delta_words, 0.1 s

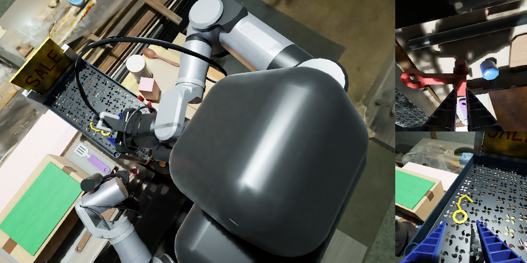R -255 667 132, -82 55 13, 17 1 99, 53. L -309 910 -21, -16 98 12, -70 -3 -71, 15. Camera 950, 0 98 18, 100 0 0

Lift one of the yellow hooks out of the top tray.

R left 4 down 5 tipaway 0 open 1 L right 0 close 15
